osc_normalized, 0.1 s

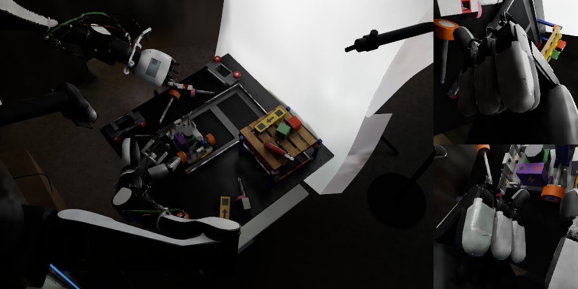R 317 -7 84, 70 -18 -69, -11 -98 14, 39, tips 36 103 71, 38 39 77, 23 74 6, 39 72 -7, 54 70 -20. L 458 232 75, -2 5 -100, 46 -88 -5, 62, tips 33 -117 76, 35 -30 80, 19 -74 13, 34 -73 -1, 48 -73 -14. Camera 27 -540 1142, 33 39 -86, 76 -65 0

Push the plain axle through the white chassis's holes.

[0.000, 0.000, 0.000, 0.000, 0.000, 0.000, 0.03, 0.000, 0.000, 0.000, 0.000, 0.000, 0.000, 0.000, 0.000, 0.000, 0.000, 0.000, 0.000, 0.000, 0.000, 0.000, 0.028, -0.060, -0.023, 0.002, 0.000, 0.011, -0.09, 0.000, 0.000, 0.000, 0.000, 0.000, 0.000, 0.000, 0.000, 0.000, 0.000, 0.000, 0.000, 0.000, 0.000, 0.000]
